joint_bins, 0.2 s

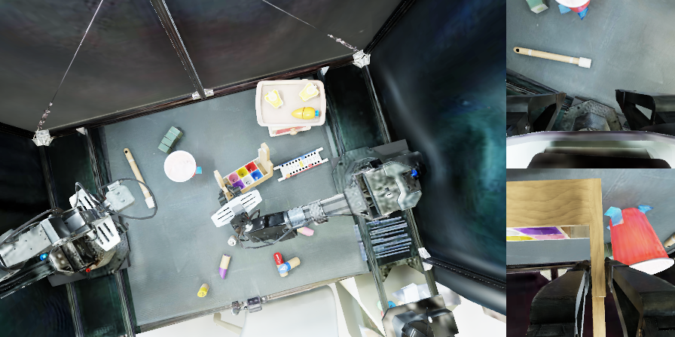R joints 6 15 9 -42 59 -76, 75 -4 134, 55 26 -80, -27 95 13, 10. L joints 19 -32 26 2 89 -4, 77 279 253, 5 -9 -99, -92 -39 -1, 60. Camera 41 -83 1002, 9 -3 -100, -25 -97 0

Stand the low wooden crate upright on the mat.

135 128 142 104 116 134 0 128 128 128 128 128 128 255
